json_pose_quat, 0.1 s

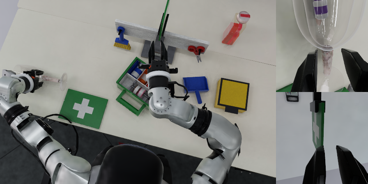R 385 22 278, 96 24 -12, -25 97 0, 14. L 270 397 50, 51 -8 -85, 86 4 51, 32. Camera 74 -2 940, 25 6 -97, 24 -97 0
{"right": {"position": [0.385, 0.022, 0.278], "rotation": [0.657, -0.094, 0.744, 0.080], "gripper": 0.014}, "left": {"position": [0.270, 0.397, 0.050], "rotation": [0.220, 0.676, 0.685, 0.156], "gripper": 0.032}}

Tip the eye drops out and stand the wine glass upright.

{"right": {"rotation": [0.656, -0.094, 0.744, 0.080], "gripper": 0.016}, "left": {"position": [0.273, 0.396, 0.039], "rotation": [0.218, 0.674, 0.690, 0.151], "gripper": 0.031}}
